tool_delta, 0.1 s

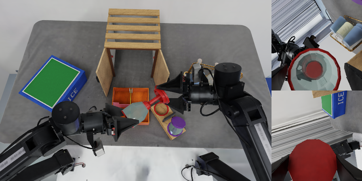R 85 495 203, -95 30 13, 25 93 -28, 66. L -12 511 137, 95 24 19, -30 78 55, 84. Camera 855, 1 92 40, 100 -1 0

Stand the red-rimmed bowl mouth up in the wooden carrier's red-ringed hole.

R500500500500500500474 L497498500500499501496
